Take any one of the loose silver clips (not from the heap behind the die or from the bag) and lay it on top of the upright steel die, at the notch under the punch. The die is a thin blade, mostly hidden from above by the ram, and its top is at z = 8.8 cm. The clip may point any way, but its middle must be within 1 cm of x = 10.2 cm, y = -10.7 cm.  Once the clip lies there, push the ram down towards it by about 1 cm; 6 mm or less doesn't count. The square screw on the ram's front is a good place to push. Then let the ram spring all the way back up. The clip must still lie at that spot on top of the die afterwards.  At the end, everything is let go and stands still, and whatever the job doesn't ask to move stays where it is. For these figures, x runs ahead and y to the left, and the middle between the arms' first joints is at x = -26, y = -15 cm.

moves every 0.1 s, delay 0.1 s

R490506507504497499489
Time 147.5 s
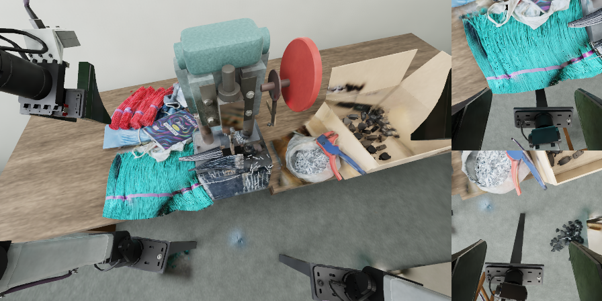C561 R591568291503586551600502491087 L415569308508588547599499486087

R481511514508493497489
R470514517514490496484
R464506519521489496490
R474496517521493497494
R474494515523494498489
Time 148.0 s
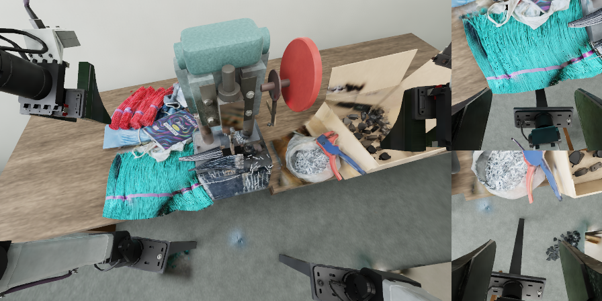C561 R581578294498584555600500504067 L415569308508588547599499486087

R472499513523494499489
R471503508519493499493
R469499508523493501489
R467497510527493502489
R476495508522495502494
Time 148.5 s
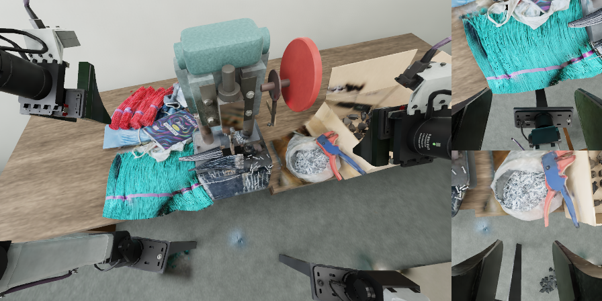C561 R569584295491572569599497516049 L415569308508588547599499486087

R475491509524496504489
R473490512527496506489
R465498507528493508493
R464495507530493511500
R463491510530493513500
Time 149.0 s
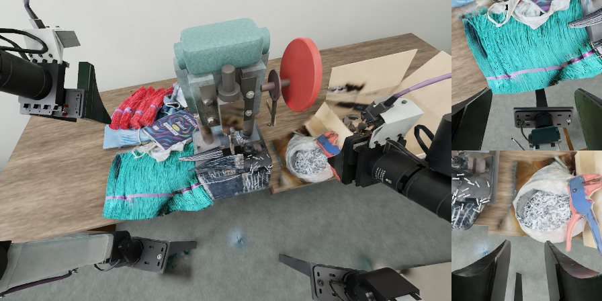C561 R557592294480555581596496527036 L415569308508588547599499486087

R461491510530493515500
R471485510524496513500
R471485509522496513500
R469485510521496514500
R472488507518496513500
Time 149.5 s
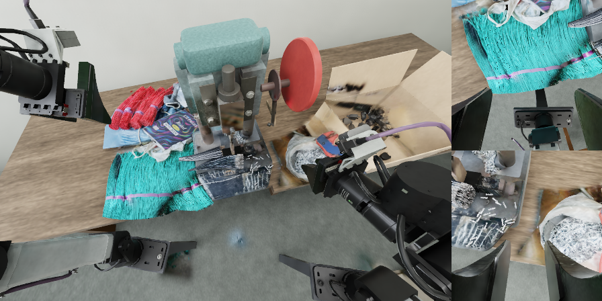C561 R544600294466535587593499537036 L415569308508588547599499486087

R471493506514496512500
R469494508512496512500
R466500507509495511500
R468508506505496508500
R470507506504497507500
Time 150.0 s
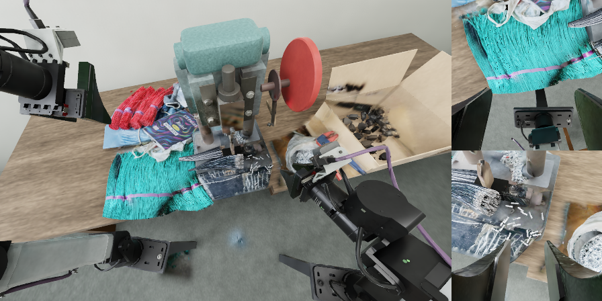C561 R532609295456527586589503545036 L415569308508588547599499486087

R470508506503496506500
R478500506504498506500
R482505504501498503500
R482511501499498500500
R481520499496497498500
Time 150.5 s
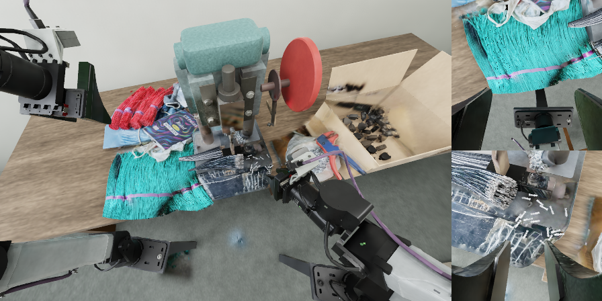C561 R523620295451533581586504550036 L415569308508588547599499486087

R485513500497498499500
R485504505499499500500
R483498508500499501500
R480498509500498501500
R481495510501499502500
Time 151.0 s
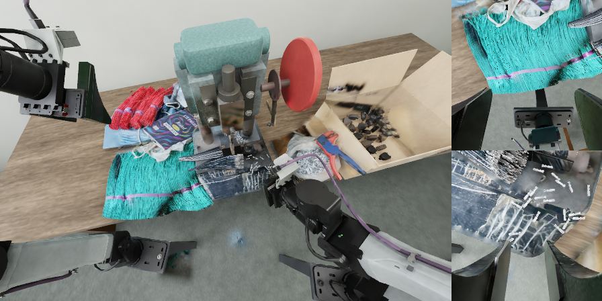C561 R520632293452546575585502553036 L415569308508588547599499486087

R482493509502499503500
R483491509502499503500
R483490509503499503500
R483489509503499503500
R484491509502499503500
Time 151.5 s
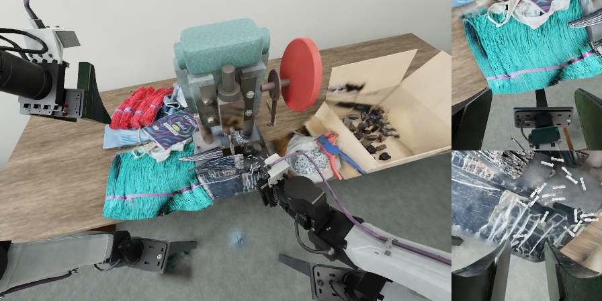C561 R517635293452550572584501555036 L415569308508588547599499486087

R485491509502500503500
R486489509503500503500
R488487507503500504500
R489486507504500504500
R489486507504500504500
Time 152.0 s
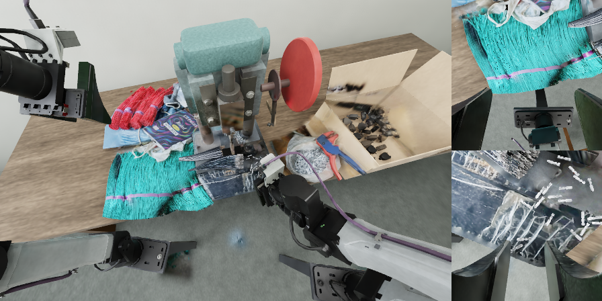C561 R516637293452552571583501555036 L415569308508588547599499486087

R490486507504500504500
R489486507504500504500
R491487507503501504500
R494491506503501503500
R498496503
hold
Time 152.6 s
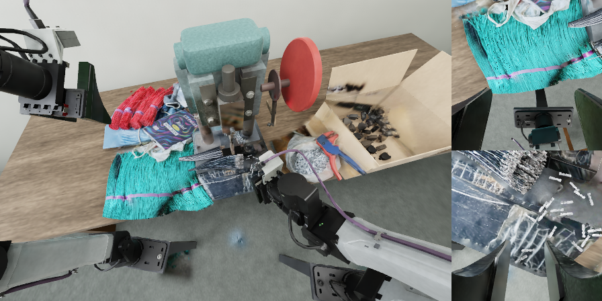C561 R513633295451548573583502555036 L415569308508588547599499486087

hold
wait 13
R501506498498500498500
R502510498497500498500
R502512498497500497500
R502511498497500497500
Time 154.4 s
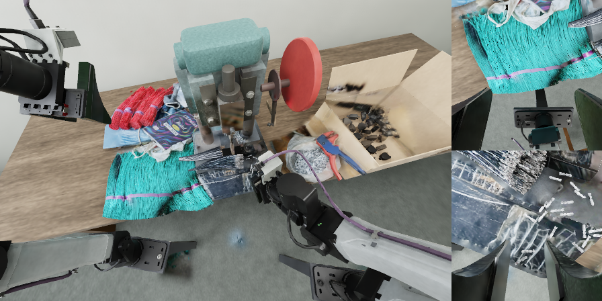C561 R513635295451549573583502555036 L415569308508588547599499486087

R502509498497500498500
R502509498497500498500
R502509498497500498500
R502510498497500498500
R501507499
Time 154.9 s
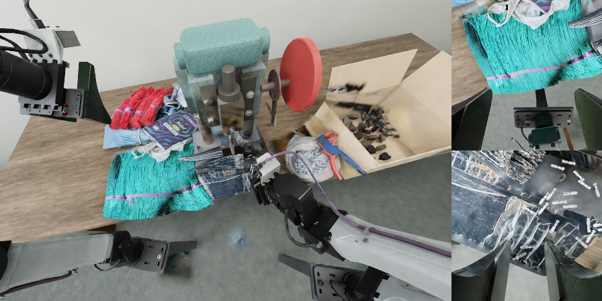C561 R514638294453552571584501555036 L415569308508588547599499486087

R501504499
R501502499
R501502499
R501502499
R501502499
R501502499
R501502499
R501502499
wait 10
R501501499500500499477
R501501499500500499477
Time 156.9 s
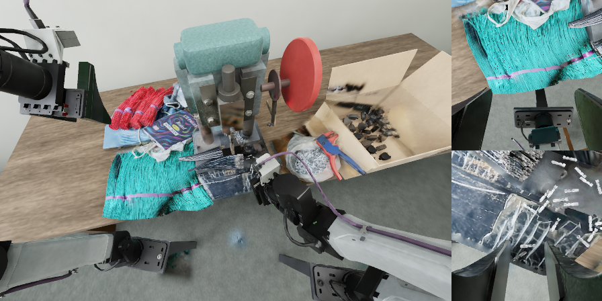C561 R514639294453553571584501555031 L415569308508588547599499486087

R501501500500500499486
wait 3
R500494500501500501500
R499486501503500503500
R500471506507502506500
R500456511512504509500
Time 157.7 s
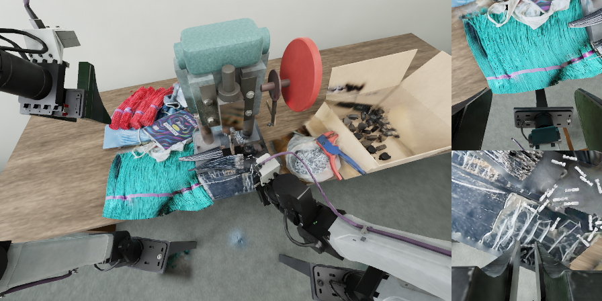C561 R514639294453553570584501555015 L415569308508588547599499486087

R499444517518508511500
R500439520521512512500
R496442521522515512500
R488440521524517513500
R479440524524519514500
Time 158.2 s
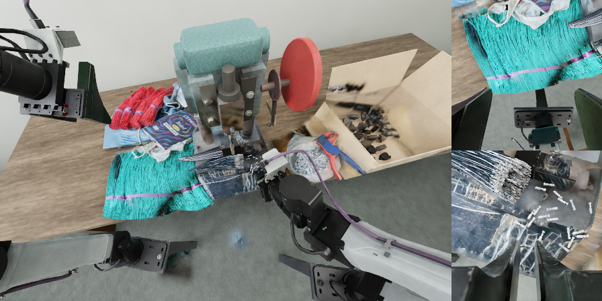C561 R515628297457542580588498548015 L415569308508588547599499486087

R473439530524522516500
R467449534520520515500
R468458531516517514500
R476465524513513513500
R484471524511510512500
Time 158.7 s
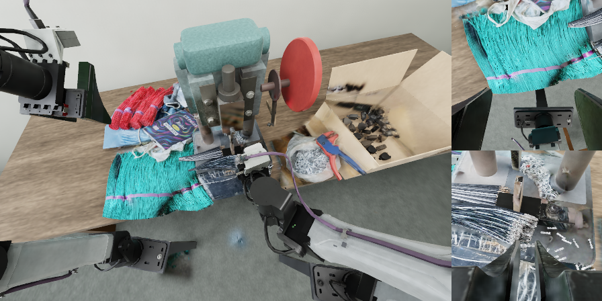C561 R503619306470525592594494533015 L415569308508588547599499486087

R489477524509509511500
R490480525507508510500
R490480523507506509500
R493479521507506509500
R495480517507505509500
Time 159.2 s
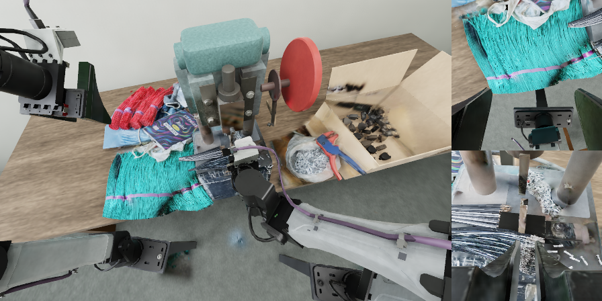C561 R499619312475522594596494527015 L415569308508588547599499486087

R496481516506505508500
R496481516506505508500
R495481517506505509500
R496484516506505508500
R497485514506505508500
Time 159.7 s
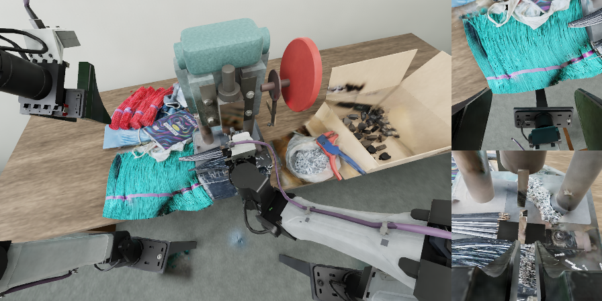C561 R498619315477522595597494525015 L415569308508588547599499486087

R497482512506504508500
R497479510507504508500
R497478510507503509500
R498479509507503508500
R497479509507503508500
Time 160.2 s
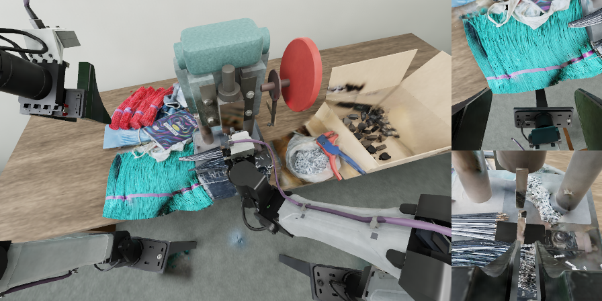C561 R498620317478522595597494524015 L415569308508588547599499486087

R497480508506503508500
R498484506505502506500
R499491503503501504500
R500495501
hold
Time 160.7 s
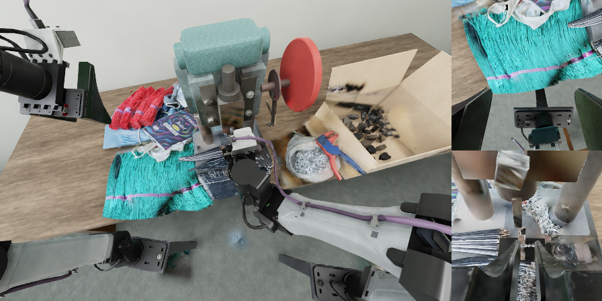C561 R497615319479515597598499521015 L415569308508588547599499486087

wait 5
R499501501
R497500503
R496500505500500500500
R494501507
R494504506
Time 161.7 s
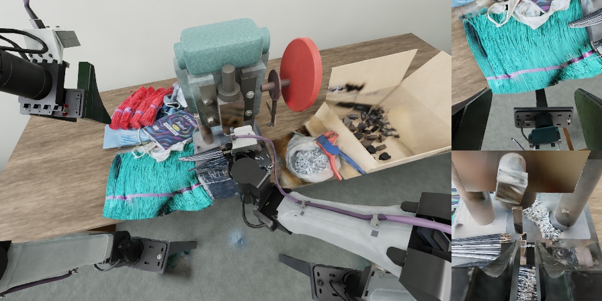C561 R496614320479514597598500521015 L415569308508588547599499486087

R494504506499500500500
R495503504
R496502502
R498503501
R499504500
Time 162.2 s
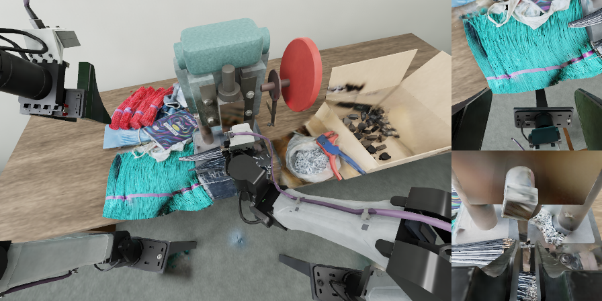C561 R495614322480514597598501520015 L415569308508588547599499486087

R499504500
R499504500
R499504500
R499504500
R499503500
R499502500
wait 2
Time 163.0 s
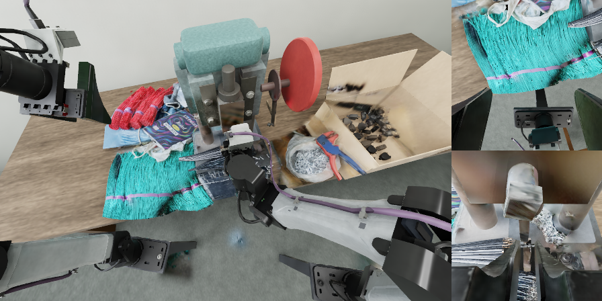C561 R495614322480514597598501520015 L415569308508588547599499486087

hold
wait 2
R500501501
R500502502500500500500
R500503503
R499504503500501499500
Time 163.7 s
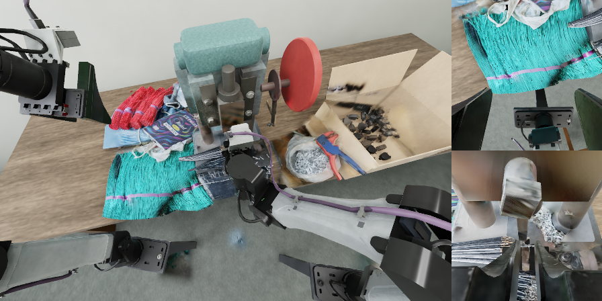C561 R495616322480515597598500520015 L415569308508588547599499486087

R499503502
R499503501
R500502500
hold
hold
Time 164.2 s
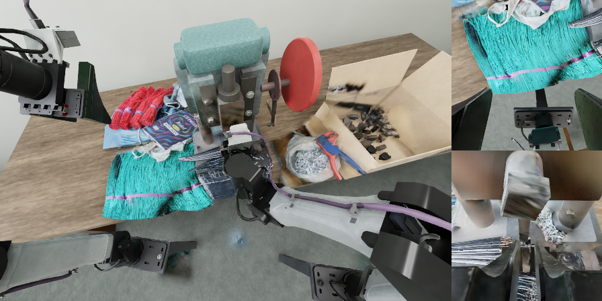C561 R495617323480516597598500520015 L415569308508588547599499486087

hold
R500501500500500500512
R500501500500500500512
R500501500500500500508
hold
R500498500
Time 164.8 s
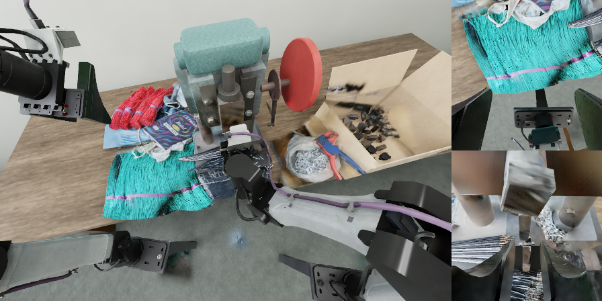C561 R495618323481516597598499520026 L415569308508588547599499486087

R500498500
R502497494
R503497488
R506495476
R509492465
R509473460501501502491
R509454463502502503491
R511443476500503502486
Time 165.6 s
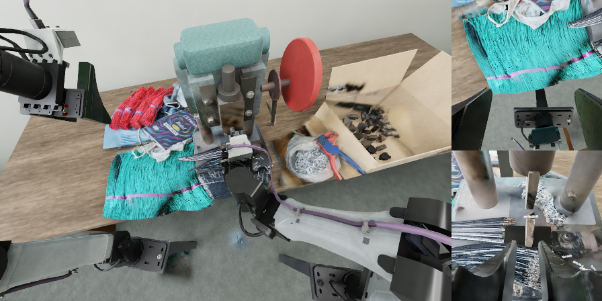C561 R495616314479517596598498522020 L415569308508588547599499486087

R513444485498504499491
R512448493496503497492
R508447495495502496500
R507451501494501496500
R507454508493501495500
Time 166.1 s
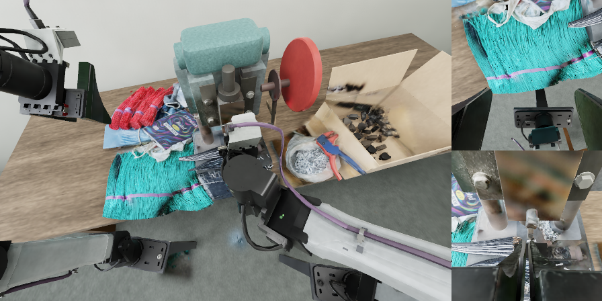C561 R495589311480515597598502520003 L415569308508588547599499486087

R506474513493501495500
R505492516494500495500
R503513509493498495500
R499525504493497495500
R498525499494497496500
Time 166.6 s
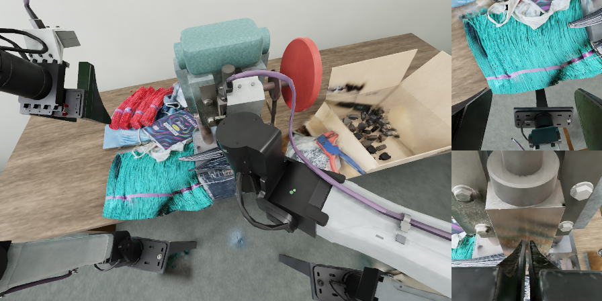C561 R497581317483519597599501517003 L415569308508588547599499486087

R499521498495498497500
R501522498495499498500
R502525498495499498500
R502528497495499497500
R503530497495499497500
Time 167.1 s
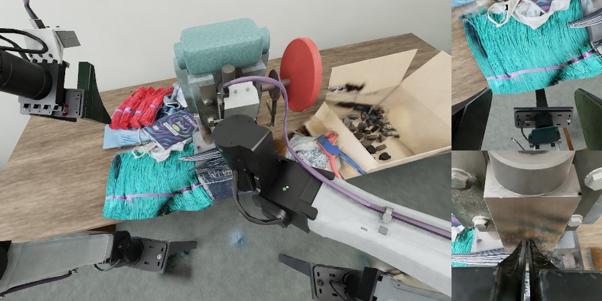C561 R496585318482522596598501518003 L415569308508588547599499486087

R502529497495499498500
R502534497494499497500
R503539497493499496500
R503543497493499495500
R503547497492498495500
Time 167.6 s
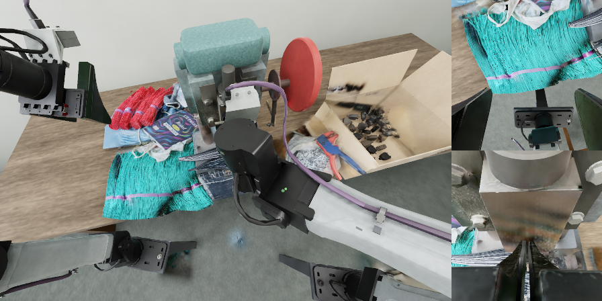C561 R496586318483520596598503517003 L415569308508588547599499486087

R503549497491498494500
R503550497490498494500
R503552498489498493500
R503555497489498493500
R503558497488498492500
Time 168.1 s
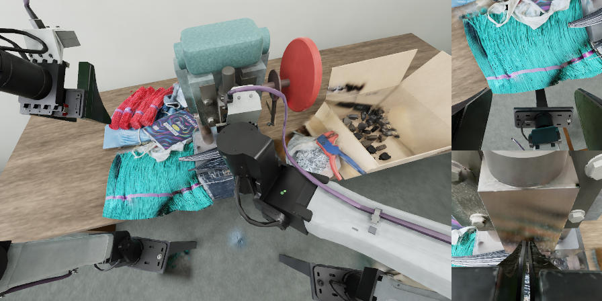C561 R496587318482519597598504517003 L415569308508588547599499486087

R503558498488498492500
R503556497488498492500
R504553497489498492500
R503551497489497492500
R504551497489497492500
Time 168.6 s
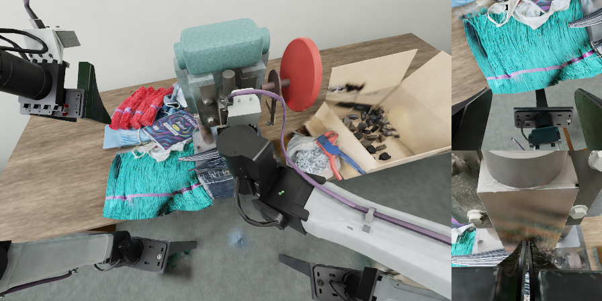C561 R496589318483520597598505517003 L415569308508588547599499486087

R504551497489497492500
R504550497489497492500
R503550497489497491500
R503550497489497491500
R503536497491498492500
R502522497493498492500
R501509497495498493500
R501495497497498493500
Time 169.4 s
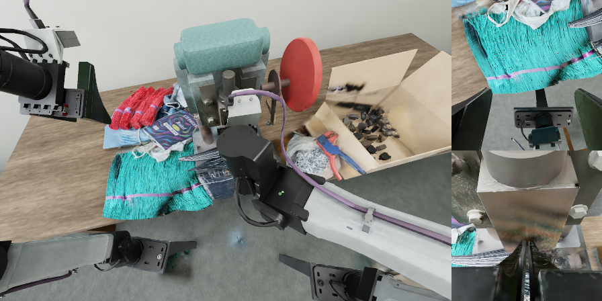C561 R496589318483520596599504517003 L415569308508588547599499486087

R501488495498498494500
R501484493499497495500
R503487485499497496517
R506488477499498497517
R508490470500498498535
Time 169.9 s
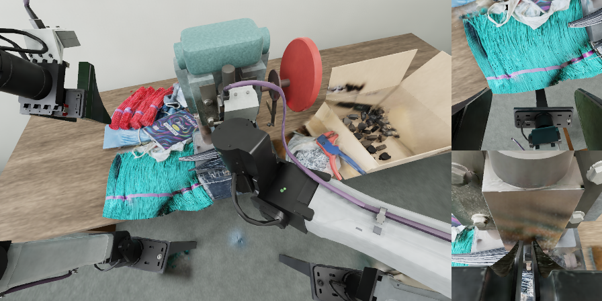C561 R495586317483522596598501517014 L415569308508588547599499486087

R510493467502499499526
R514500470502501498515
R514504479501502498500
R512502484502502499525
R511500485502502501525
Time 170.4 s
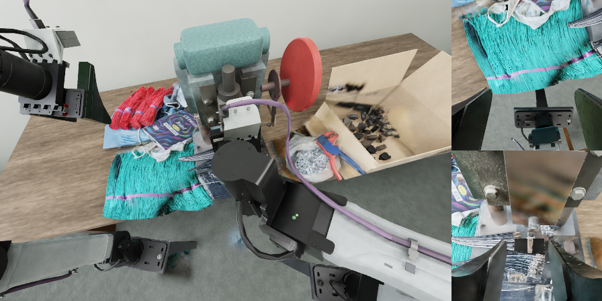C561 R496587308481522596598498520054 L415569308508588547599499486087

R510498485503502502515
R509496486503501503500
R509495488503502503500
R509495488503502503500
R508495487503501503500
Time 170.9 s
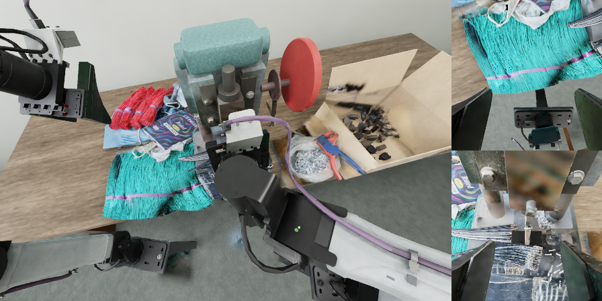C561 R497589304481522596598497520069 L415569308508588547599499486087

R508495489503501503500
R508494492503501503500
R507492495503502503500
R507492495502501502500
R507492495
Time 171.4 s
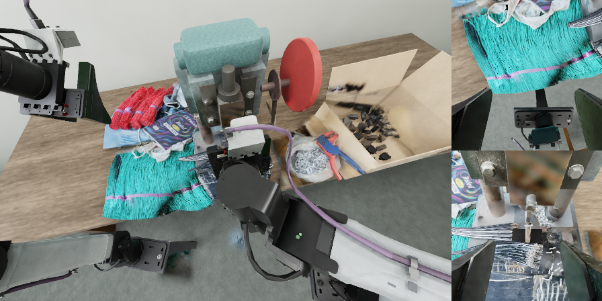C561 R497589303481520596598498520069 L415569308508588547599499486087

R507493494
R506494495
R503497497
hold
R500502500
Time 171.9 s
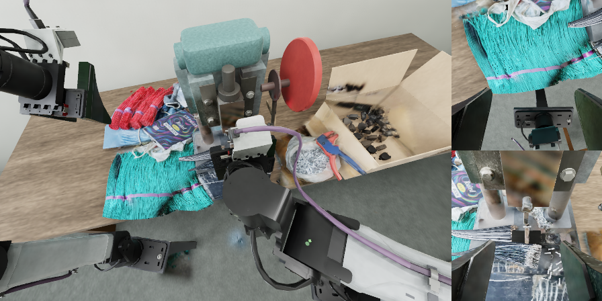C561 R499587301481518597598500519069 L415569308508588547599499486087

R500502500
hold
hold
hold
hold
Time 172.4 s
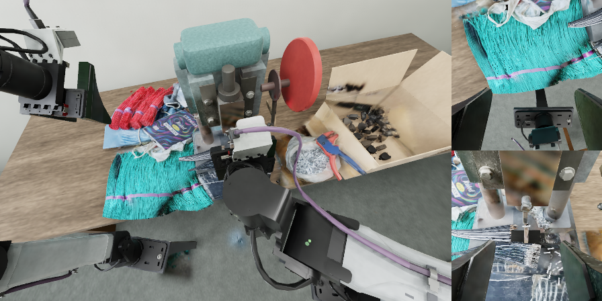C561 R499587301482518597598499519069 L415569308508588547599499486087

hold
hold
hold
hold
hold
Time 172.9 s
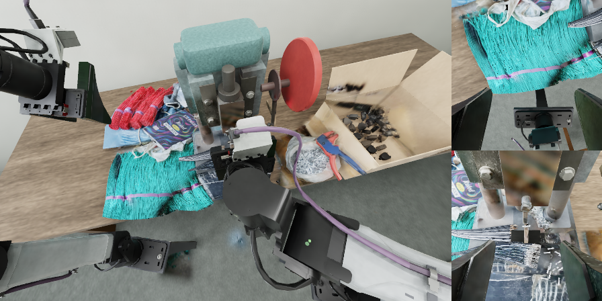C561 R499587301482518597598499519069 L415569308508588547599499486087

hold
hold
hold
hold
hold
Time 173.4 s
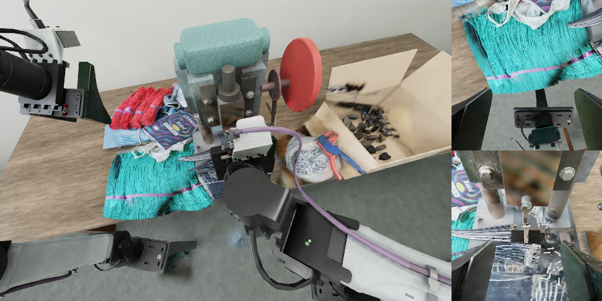C561 R499587301482518597598499519069 L415569308508588547599499486087

done
